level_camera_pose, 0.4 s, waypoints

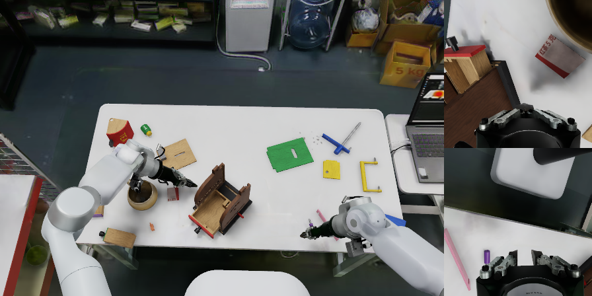R 256 1259 320, -39 92 9, -90 -35 -26, 23. L -122 1298 517, 70 71 -5, -46 50 73, 0. Camera 1338, -2 89 46, 100 2 0
R564815330461592509410465474023 L469825379570571495454550573000

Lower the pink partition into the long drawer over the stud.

R595817332494599512412501453024 L470825379570571495454550573000
